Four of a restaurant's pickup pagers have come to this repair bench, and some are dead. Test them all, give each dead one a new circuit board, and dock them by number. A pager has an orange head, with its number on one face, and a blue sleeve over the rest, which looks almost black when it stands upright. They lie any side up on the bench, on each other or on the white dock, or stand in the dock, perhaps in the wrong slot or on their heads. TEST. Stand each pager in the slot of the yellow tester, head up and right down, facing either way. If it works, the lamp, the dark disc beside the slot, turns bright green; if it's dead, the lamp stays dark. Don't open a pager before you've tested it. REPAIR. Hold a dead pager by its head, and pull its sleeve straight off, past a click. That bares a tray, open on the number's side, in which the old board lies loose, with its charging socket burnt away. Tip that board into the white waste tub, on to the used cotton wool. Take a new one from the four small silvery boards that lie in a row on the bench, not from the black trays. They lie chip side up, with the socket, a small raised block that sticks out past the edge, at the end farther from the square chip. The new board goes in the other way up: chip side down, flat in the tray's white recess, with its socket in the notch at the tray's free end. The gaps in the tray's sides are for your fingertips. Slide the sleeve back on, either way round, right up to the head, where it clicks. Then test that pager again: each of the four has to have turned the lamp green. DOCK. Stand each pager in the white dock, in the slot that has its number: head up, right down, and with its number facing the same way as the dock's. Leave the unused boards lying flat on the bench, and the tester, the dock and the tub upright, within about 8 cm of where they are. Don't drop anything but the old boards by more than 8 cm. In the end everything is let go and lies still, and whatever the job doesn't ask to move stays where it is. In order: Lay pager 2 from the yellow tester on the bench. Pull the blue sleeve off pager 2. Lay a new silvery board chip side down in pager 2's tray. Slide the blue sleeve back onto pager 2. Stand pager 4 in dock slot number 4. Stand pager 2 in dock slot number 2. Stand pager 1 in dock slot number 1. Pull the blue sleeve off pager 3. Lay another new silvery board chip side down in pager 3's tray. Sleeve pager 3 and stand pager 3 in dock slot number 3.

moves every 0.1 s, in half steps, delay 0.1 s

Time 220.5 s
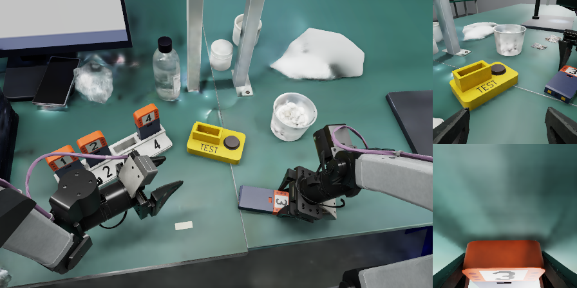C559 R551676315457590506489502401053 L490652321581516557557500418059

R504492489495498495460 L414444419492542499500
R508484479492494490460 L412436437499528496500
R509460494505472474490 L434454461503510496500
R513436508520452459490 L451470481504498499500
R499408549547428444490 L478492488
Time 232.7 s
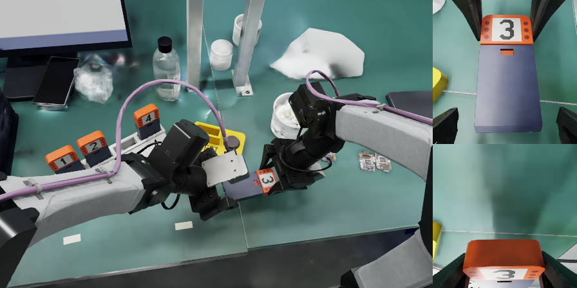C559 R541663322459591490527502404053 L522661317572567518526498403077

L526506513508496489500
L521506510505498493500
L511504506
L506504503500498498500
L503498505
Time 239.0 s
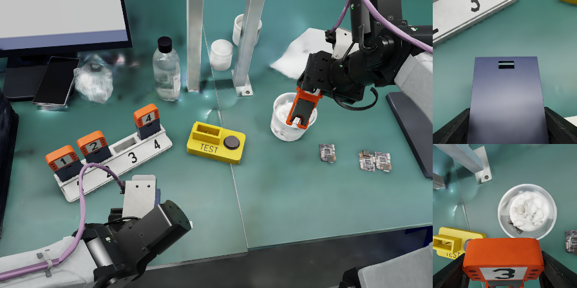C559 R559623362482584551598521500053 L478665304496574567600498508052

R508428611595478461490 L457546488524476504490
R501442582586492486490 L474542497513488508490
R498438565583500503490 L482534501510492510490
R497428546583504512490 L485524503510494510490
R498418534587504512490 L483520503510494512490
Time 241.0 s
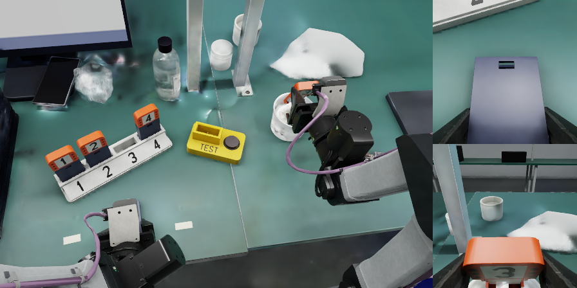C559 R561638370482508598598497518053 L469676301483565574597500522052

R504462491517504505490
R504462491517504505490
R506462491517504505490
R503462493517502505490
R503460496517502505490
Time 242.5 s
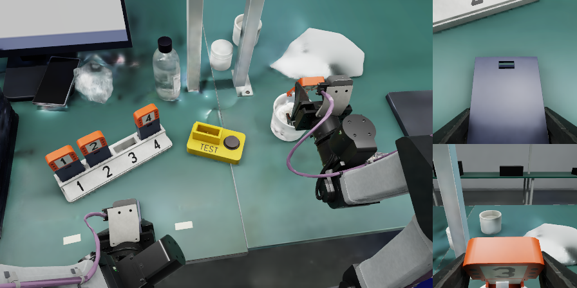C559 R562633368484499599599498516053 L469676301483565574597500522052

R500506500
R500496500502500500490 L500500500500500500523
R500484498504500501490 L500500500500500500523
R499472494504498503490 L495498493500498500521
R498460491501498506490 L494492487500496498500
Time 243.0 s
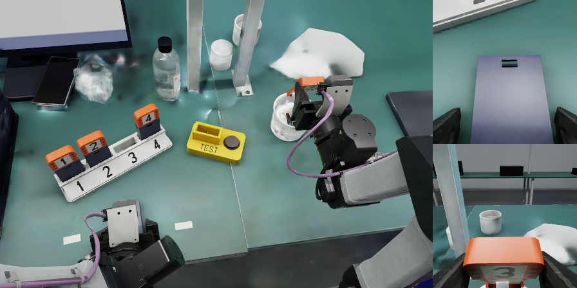C559 R562632368484498599599498516053 L469677301482565574597501522074

R492478488483494515490 L495482475500494498500
R488508488465492522490 L493472462501494496500
R482524486449490531490 L504466466503498493500
R478530486442490536490 L516462481507500487500
R470526478439490542490 L519468495508498487500
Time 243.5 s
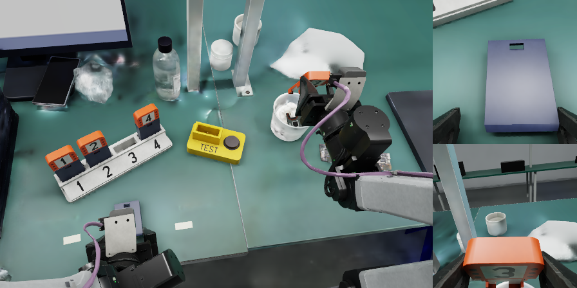C559 R562625365483505598598510517053 L468675295482566572598503522074

R467526471439490543490 L518476503508498489500
R461534460432490548490 L515478507508498489500
R456540451427492551490 L515478509508498489500
R447546437421494554490 L515478509508498489500
R439550425414496557490 L515478509508498489500
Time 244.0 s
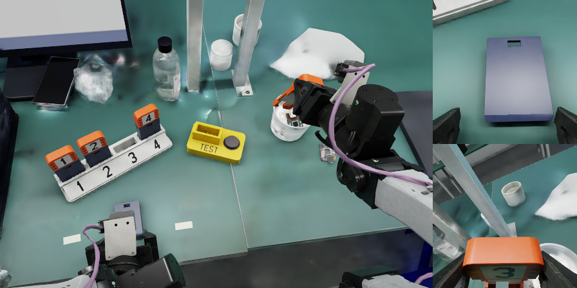C559 R556624359474530592590541512053 L469674294483567573598503521074

R427560411401502561490 L515478509508498489500
R420566397393506563490 L515480509508498489500
R409576387385512560490 L513484508506498491500
R404582382378516554490 L511490506505498495500
R402594384374524543490 L507494503
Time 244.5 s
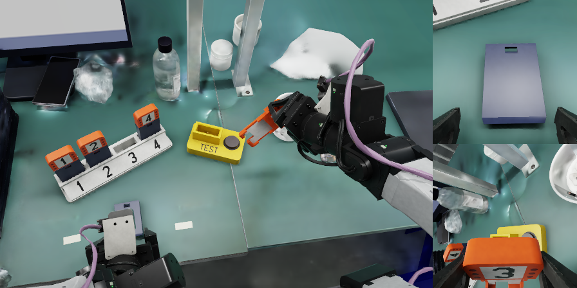C559 R540632343457562566569569481053 L470672295484565574598499522074

R401602388370528533490 L507496503
R409610389368538518490 L506498503
R416610395369546506490
R424608415381550492490
R430606430391552484490
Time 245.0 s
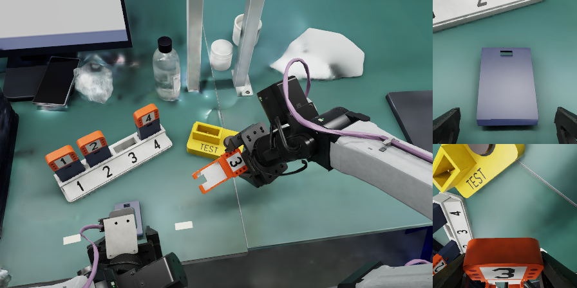C559 R520651325453587516552542426053 L471671295485564575597497522074

R445600457423536486490
R458594476449522488490
R481574482471510493490
R490558490483502495490
R496540489488498498490
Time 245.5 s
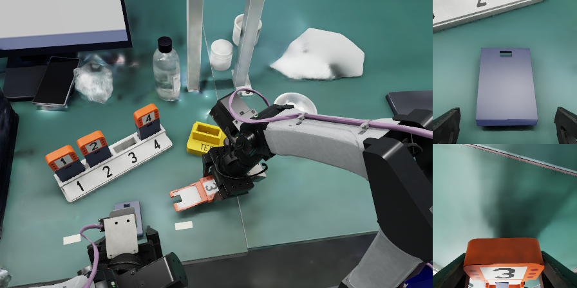C559 R511669320461592491541508409053 L471671295485564575597497522074

R503538486488498498490
R508536477485498495490
R513538472481498492490
R516534468481498492490
R516530468481500492490
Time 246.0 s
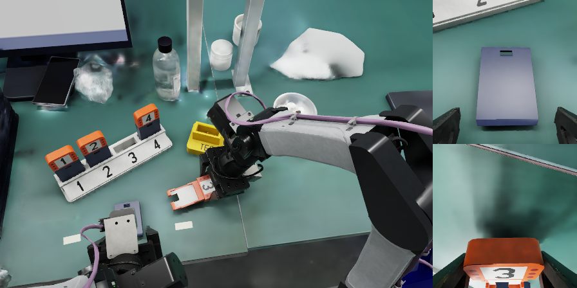C559 R509672321460592492541510409053 L471672295485564575597498522074

R514526470483500493490
R513524472483498495490
R513524472483498495490
R513524472483498493490
R513520474485500493490
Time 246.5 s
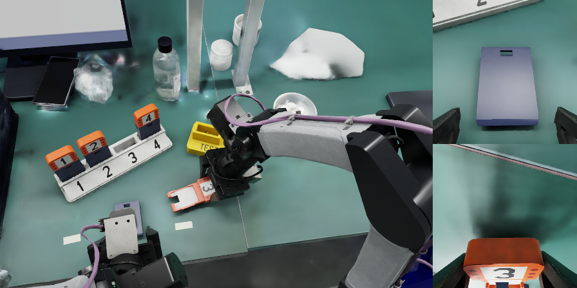C559 R510673321461591491541508409053 L471672295484564575597498522074

R512512480489500496490
R509506485493500497490
R503502493
hold
hold
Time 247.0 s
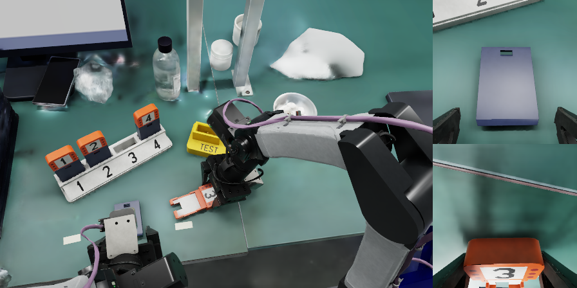C559 R511675318463592485541502409053 L471672295484564575597498522074

hold
hold
R497498504
hold
hold
R499498504
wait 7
R500500500500500500524
R502500498500500500524
R507496497500498500521
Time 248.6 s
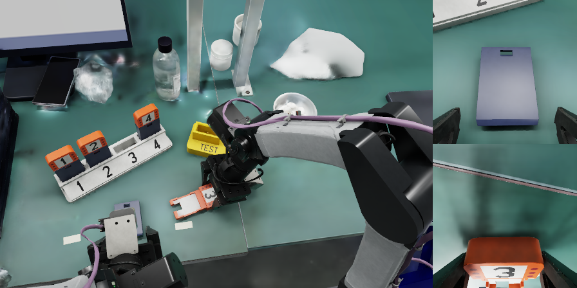C559 R511675318463592485541502409065 L471672295484564575597498522074

R513490496
R529474495500498498500
R544456494501496496500
R580430505506500491500
R610414512513502486500
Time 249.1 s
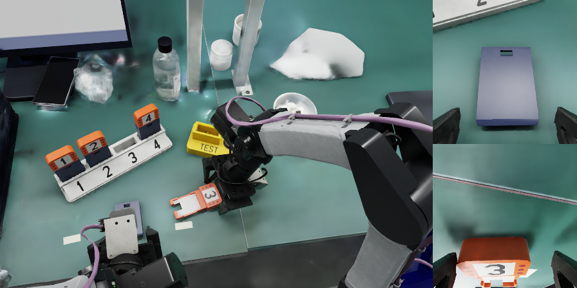C559 R514673317465592483542500409075 L471672295484564575597498522074

R639414528518510481500
R660424536519514475500
R673446541517522473500
R677460543515524472500
R677472545513526472500
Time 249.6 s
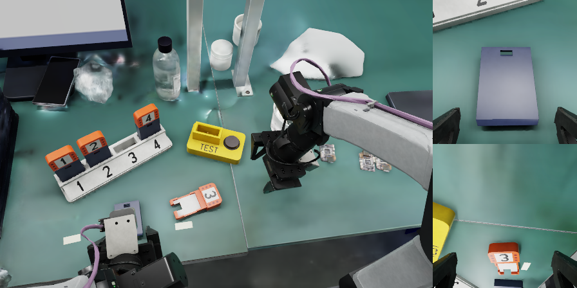C559 R540658326471596497528506404075 L471672295484564575597498522074

R676480549513528472500
R678490552511526472500
R678500552510526469500
R678518552504520468500
R678534552500516467500
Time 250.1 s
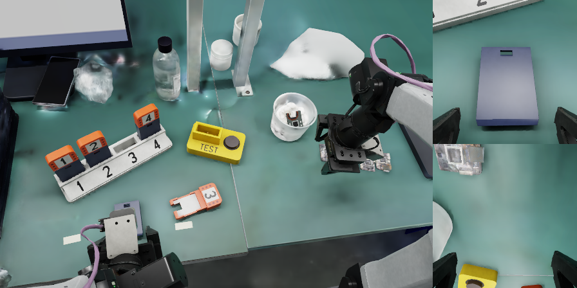C559 R575656337485598509504510401076 L471672295484564575597498522074

R673550553498514469500
R669560556499512471500
R636558544500512480500
R606556532499512486500
R561534513498508491500
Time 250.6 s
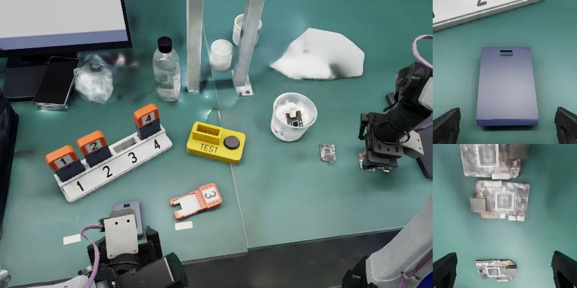C559 R605667346497600506490506401075 L471672295484564575597498522074

R534516504499504494500
R518502499499502494500
R516500499501500494500
R516500499501500494500
R514500499499500494500
R514500499499500494500
R514500499499500494500
R513500498
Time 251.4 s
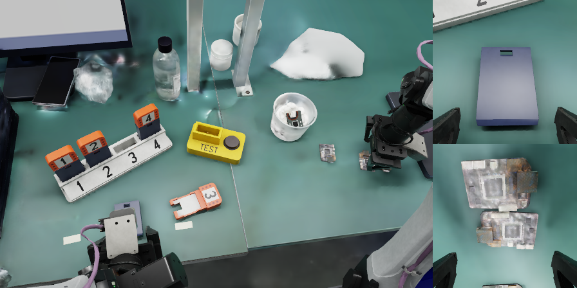C559 R609671347499600505488505401076 L471672295484564575597498522074

R511500498
R506500499
hold
hold
hold
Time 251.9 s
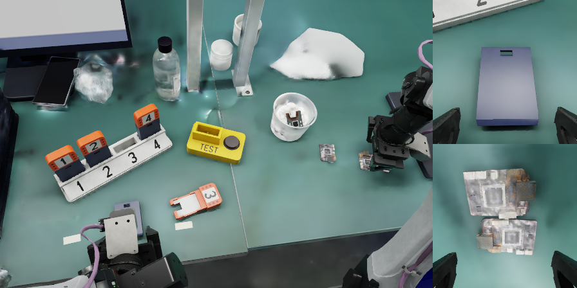C559 R610671347501600505488505401075 L471672295484564575597498522074

hold
R500504500
R500508502498498502500
R500520502
R500528500495498503500
R498532498495500503500
R499530496493500503500
R499522496
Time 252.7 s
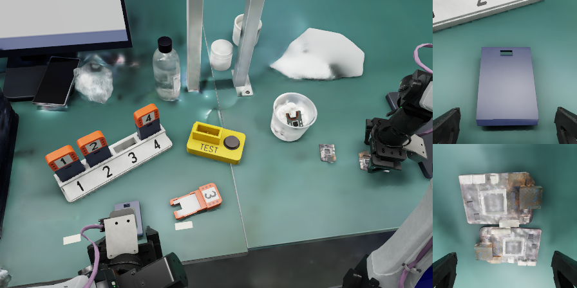C559 R611675347500600503489502401076 L471672295484564575597498522074

R497514495
R498506498
R498504498
R499504496
R497504495
R497504495
R499504496
R497504495
R497504495
R497504495
R499504496
R497504495
R499504496
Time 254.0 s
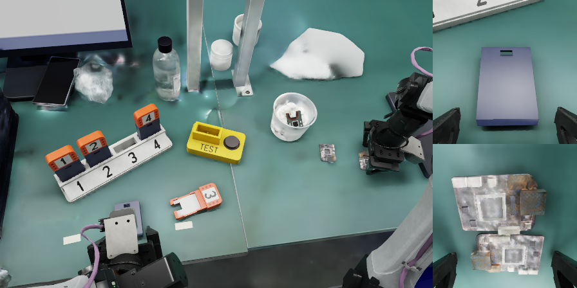C559 R611676347499600502489502401076 L471672295484564575597498522074

hold
hold
hold
hold
R500500500500500500475 L507502493485498485481
R500500502500500500475 L515504485471496470481
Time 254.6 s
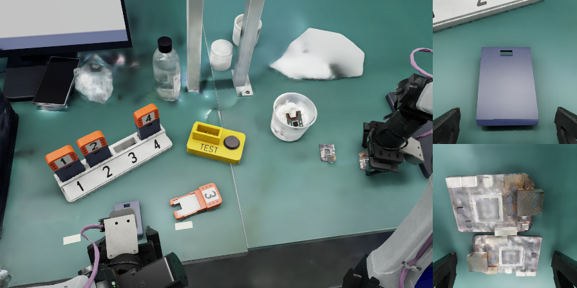C559 R611677347499600501489501401070 L471672295485565575598498522070

R500500500500500500487 L545480486458496433490
L569452493449494401500
R498496498 L580420505457496380500
R499494496498500502500 L586404510465502373500
R488484498502494502507 L581394511477514374500
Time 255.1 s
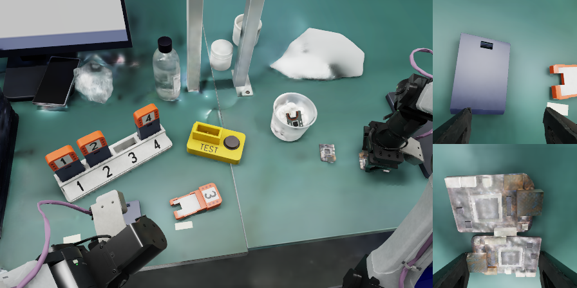C559 R610677347499600501489501401055 L477664297514579560586460532056

R477472502504490503500 L572392507486522377500
R451456511524472504500 L562388504499532386500
R425440519544456506500 L558376503512540390500
R393422517563438510500 L551374501525546401500
R379408526580426509500 L543376496533548411500
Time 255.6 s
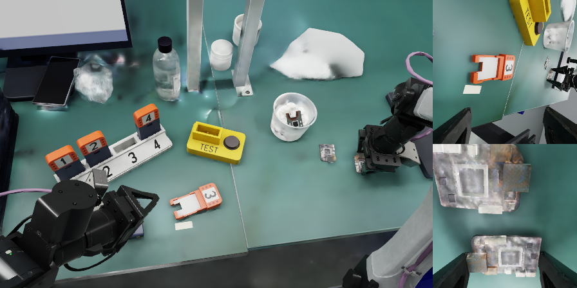C559 R604675343496600507500507400055 L482649302563556554544417534056

R368406518588416508500 L539384489539554424500
R360406508590410507500 L534396482541558434500
R353406501595402504500 L530402471543566445500
R348402496599398502500 L526404460546574450500
R347398492604396499500 L523418466540576461500
